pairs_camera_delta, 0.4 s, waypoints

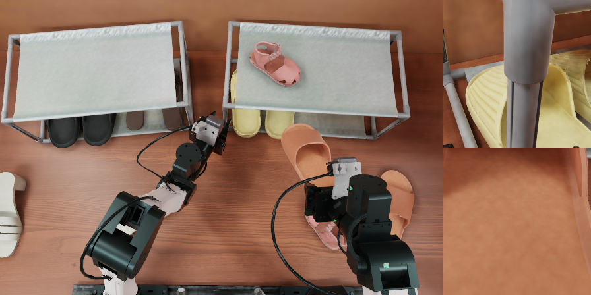R 230 87 721, -8 -36 93, 100 -4 7, 78. L -3 -82 898, 47 -80 37, 88 45 -14, 45. Camera 969, 0 -28 -96

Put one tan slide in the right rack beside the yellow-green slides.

R: position x=+28 y=+7 z=+62 rotation rx=+2.3 ry=+2.3 rz=+1.3 grip=-18 | L: position x=+10 y=-14 z=+8 rotation rx=+0.1 ry=-0.1 rz=+0.3 grip=+1
